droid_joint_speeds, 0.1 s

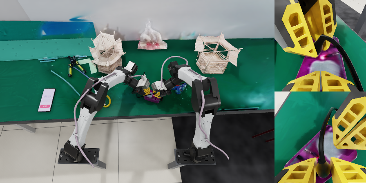R joints 12 123 87 -58 -46 -105, 353 -112 51, -20 69 -69, 92 38 12, 16. L joints -30 142 108 -41 62 72, 364 -69 43, -33 -83 -46, -93 37 1, 0. Camera -112 -1 929, 48 0 -88, 0 -100 0

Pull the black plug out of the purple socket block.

[0.01, -0.02, 0.13, -0.21, 0.04, -0.01, 1.00, -0.01, 0.02, -0.02, 0.00, 0.03, 0.00, 1.00]
